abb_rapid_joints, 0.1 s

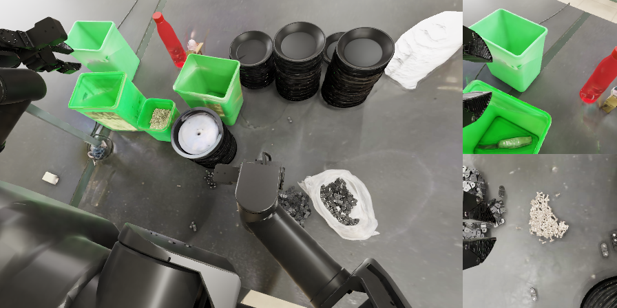R joints 0 -59 48 -129 44 49 70, 237 -258 87, 1 0 -100, 99 15 1, 18. L joints -4 47 -9 -131 -72 68 -92, 436 417 338, 53 23 -82, -64 -53 -56, 38. Camera 108 -324 857, 27 26 -93, 30 -94 -18
T_ROB_R: MoveAbsJ [0.2,-58.9,48.1,-129.4,44.4,48.9,70.4], vmax, fine, tool0;
T_ROB_R: g_MoveTo 17.6;
T_ROB_L: MoveAbsJ [-4.0,47.2,-9.3,-131.2,-72.5,67.9,-92.2], vmax, fine, tool0;
T_ROB_L: g_MoveTo 38.3;

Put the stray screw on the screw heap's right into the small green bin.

T_ROB_R: MoveAbsJ [-0.6,-54.3,51.3,-124.1,46.6,47.3,68.8], vmax, fine, tool0;
T_ROB_R: g_MoveTo 13.7;
T_ROB_L: g_MoveTo 38.6;
